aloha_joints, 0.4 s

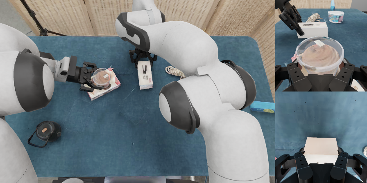R joints 18 56 3 -69 2 100 -35, 600 -11 30, -42 -6 -90, 15 -99 0, 56. L joints 0 36 16 -122 -75 101 113, 502 183 51, 4 -90 -43, -100 -5 0, 73. Camera 138 1 850, 36 1 -93, 5 -100 1
[0.002, 0.630, 0.286, -2.124, -1.305, 1.757, 1.977, 0.86, 0.314, 0.978, 0.056, -1.199, 0.040, 1.746, -0.604, 0.66]

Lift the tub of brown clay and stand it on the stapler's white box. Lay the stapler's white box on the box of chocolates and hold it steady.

[0.019, 0.556, 0.322, -2.140, -1.245, 1.716, 1.935, 0.38, 0.320, 0.894, 0.067, -1.253, 0.065, 1.723, -0.530, 0.19]
